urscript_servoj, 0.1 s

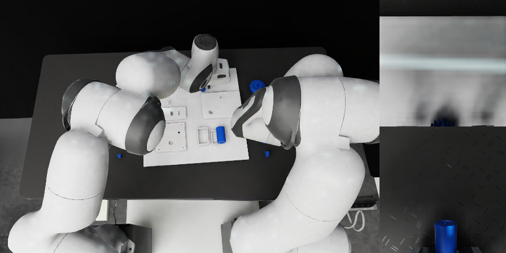R joints -6 24 -2 -152 10 177 24, 393 -318 16, 0 0 -100, 6 -100 0, 13. L joints -27 48 -6 -97 7 144 7, 567 -101 28, 0 0 -100, 3 -100 0, 36. Camera 15 -39 1057, 35 0 -94, -4 -100 -1
servoj([-0.1072, 0.4261, -0.0275, -2.6540, 0.1749, 3.0809, 0.4181]) # right
rq_move(213) # right
servoj([-0.4640, 0.8299, -0.1004, -1.6930, 0.1230, 2.5214, 0.1287]) # left
rq_move(136) # left

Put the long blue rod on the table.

servoj([-0.1044, 0.4175, -0.0285, -2.6589, 0.1749, 3.0755, 0.4196]) # right
rq_move(255) # right
servoj([-0.4622, 0.8215, -0.1014, -1.7062, 0.1206, 2.5221, 0.1282]) # left
rq_move(128) # left
